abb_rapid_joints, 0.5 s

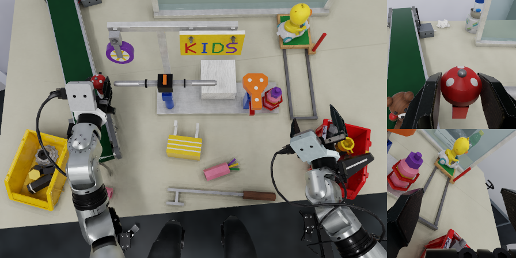R joints -6 -73 4 -27 35 29 -15, 357 -253 158, 99 2 -17, 13 -71 70, 81. L joints -51 28 13 -1 -20 61 -3, 445 220 171, 96 -3 -26, -2 -100 3, 34. Camera 138 14 821, 28 0 -96, -2 -100 0
T_ROB_R: MoveAbsJ [-6.3,-73.4,4.1,-27.2,35.0,29.4,-15.1], vmax, fine, tool0;
T_ROB_R: g_MoveTo 81.2;
T_ROB_L: MoveAbsJ [-51.0,28.3,13.0,-0.7,-19.9,60.6,-3.4], vmax, fine, tool0;
T_ROB_L: g_MoveTo 33.6;

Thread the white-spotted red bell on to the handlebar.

T_ROB_R: g_MoveTo 81.5;
T_ROB_L: MoveAbsJ [-52.4,26.1,10.9,-1.3,-18.5,60.8,-0.5], vmax, fine, tool0;
T_ROB_L: g_MoveTo 22.6;
